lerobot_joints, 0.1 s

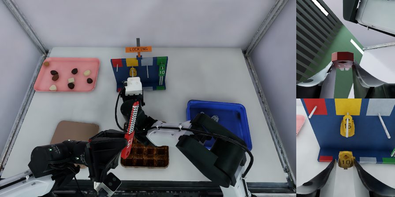R joints 52 122 65 51 47 4, 418 44 134, 99 10 -6, 10 -100 1, 23. L joints -46 67 18 81 49 107, 130 26 356, -15 -92 35, 63 -37 -69, 26. Camera 27 -23 737, 49 1 -87, 1 -100 0
{"right_j1.pos": 52.2, "right_j2.pos": 121.9, "right_j3.pos": 65.3, "right_j4.pos": 50.7, "right_j5.pos": 47.0, "right_j6.pos": 4.2, "right_grip.pos": 25, "left_j1.pos": -45.7, "left_j2.pos": 66.6, "left_j3.pos": 17.5, "left_j4.pos": 80.6, "left_j5.pos": 49.4, "left_j6.pos": 107.1, "left_grip.pos": 29}

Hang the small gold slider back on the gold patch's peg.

{"right_j1.pos": 51.0, "right_j2.pos": 123.6, "right_j3.pos": 68.1, "right_j4.pos": 51.0, "right_j5.pos": 47.2, "right_j6.pos": 3.6, "right_grip.pos": 0, "left_j1.pos": -45.7, "left_j2.pos": 66.6, "left_j3.pos": 17.5, "left_j4.pos": 80.6, "left_j5.pos": 49.4, "left_j6.pos": 107.1, "left_grip.pos": 0}
